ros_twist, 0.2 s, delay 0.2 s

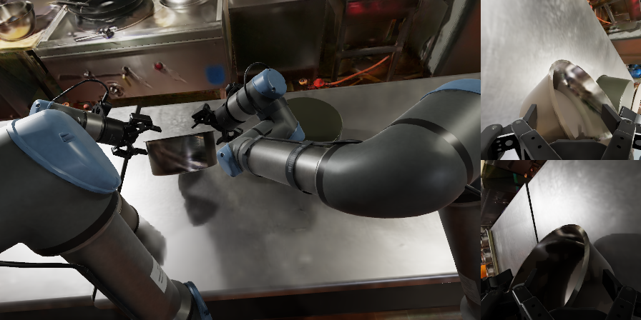R 616 217 152, 15 69 -71, -11 -70 -70, 88. L 588 374 155, 36 -59 -72, 37 -62 69, 88. Camera -18 -7 827, 61 12 -78, 7 -99 -10

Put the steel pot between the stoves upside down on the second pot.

right_twist: {linear: {x: 0.030, y: 0.006, z: 0.000}, angular: {x: -0.02, y: 0.21, z: 0.01}}
right_gripper: {position: 0.088}
left_twist: {linear: {x: 0.031, y: 0.006, z: -0.003}, angular: {x: -0.05, y: 0.20, z: 0.00}}
left_gripper: {position: 0.088}
